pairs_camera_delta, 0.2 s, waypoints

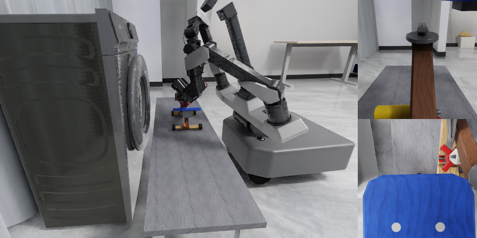R 97 -281 1230, 0 85 53, -100 4 -6, 73. L 33 -127 1173, -7 -7 99, 100 -3 7, 32. Camera 770, -1 -93 -37

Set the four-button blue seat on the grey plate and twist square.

R: position x=+0 y=+0 z=+0 rotation rx=+0.1 ry=+0.1 rz=+0.0 grip=-40 | L: position x=+2 y=+1 z=+2 rotation rx=-0.1 ry=+0.2 rz=-0.1 grip=+1
